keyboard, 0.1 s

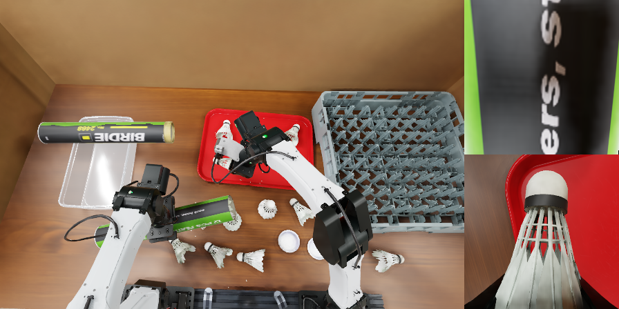R 20 785 311, -37 92 9, 31 3 95, 41. L -170 768 130, 5 100 -1, -16 2 99, 67. Camera 891, 1 91 41, 100 -1 0

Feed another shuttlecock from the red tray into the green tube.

R> d9 r9 s11 q2 l1 x5 L> x41
